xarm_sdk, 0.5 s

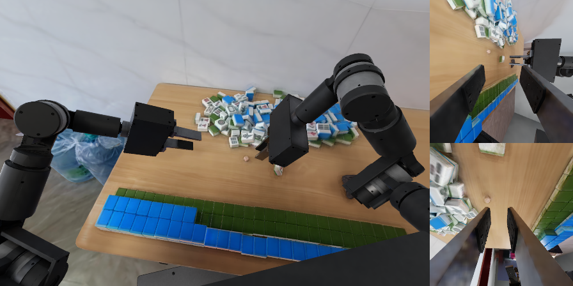R 451 -218 107, 16 31 -94, -93 36 -4, 21. L 490 -28 160, -3 -89 -45, -17 -44 88, 46. Base. Head -12 52. Camera 149 -17 589, 60 -13 -79, -20 -98 1
right.set_servo_cartesian([451.2, -218.0, 106.8, -177.6, 20.3, -110.5])
right.set_gripper_position(205)
left.set_servo_cartesian([489.9, -28.4, 160.1, 117.0, -8.2, -5.8])
left.set_gripper_position(450)
base.move(0.0, 0.0, 0.0)
head.move(-12.0, 51.9)

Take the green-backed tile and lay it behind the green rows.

right.set_servo_cartesian([438.7, -263.8, 89.1, -179.7, 6.7, -116.0])
right.set_gripper_position(464)
left.set_servo_cartesian([489.9, -28.2, 159.8, 117.0, -8.1, -5.8])
left.set_gripper_position(448)
